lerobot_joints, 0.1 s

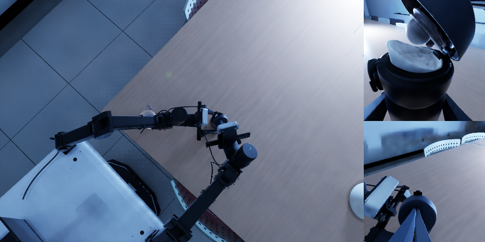R joints 1 118 113 -28 -51 -28, 544 -155 255, 48 79 -38, 85 -53 -2, 0. L joints -36 144 113 25 12 2, 556 -131 149, 68 -73 -10, -73 -68 2, 66. Camera 300 -178 1341, 13 13 -98, 71 -71 0
{"right_j1.pos": 0.8, "right_j2.pos": 118.1, "right_j3.pos": 113.1, "right_j4.pos": -28.4, "right_j5.pos": -51.0, "right_j6.pos": -27.9, "right_grip.pos": 0, "left_j1.pos": -36.4, "left_j2.pos": 143.7, "left_j3.pos": 113.5, "left_j4.pos": 25.3, "left_j5.pos": 12.1, "left_j6.pos": 2.1, "left_grip.pos": 76}

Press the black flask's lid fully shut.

{"right_j1.pos": 2.8, "right_j2.pos": 120.6, "right_j3.pos": 114.2, "right_j4.pos": -25.5, "right_j5.pos": -48.4, "right_j6.pos": -25.2, "right_grip.pos": 0, "left_j1.pos": -36.4, "left_j2.pos": 143.7, "left_j3.pos": 113.5, "left_j4.pos": 25.3, "left_j5.pos": 12.2, "left_j6.pos": 2.1, "left_grip.pos": 57}
